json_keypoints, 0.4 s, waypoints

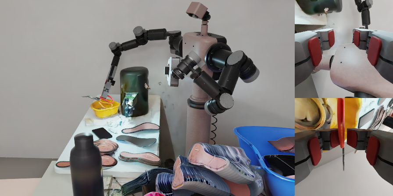R 537 -452 122, 44 62 -64, -7 74 67, 11. L 249 80 448, -32 -92 -21, -15 -17 97, 52. Camera 945 1617 889, -32 -88 -34, -94 34 0
{"right": {"points": [483.6, -527.3, 199.6, 538.0, -463.8, 112.1, 536.0, -441.0, 132.9]}, "left": {"points": [288.3, 190.6, 473.3, 243.8, 73.9, 482.8, 254.8, 86.2, 412.8]}}

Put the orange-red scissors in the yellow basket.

{"right": {"points": [482.9, -526.7, 165.5, 536.6, -463.2, 77.7, 534.7, -440.6, 98.2]}, "left": {"points": [288.0, 190.6, 473.5, 243.5, 73.9, 483.0, 254.5, 86.2, 413.1]}}
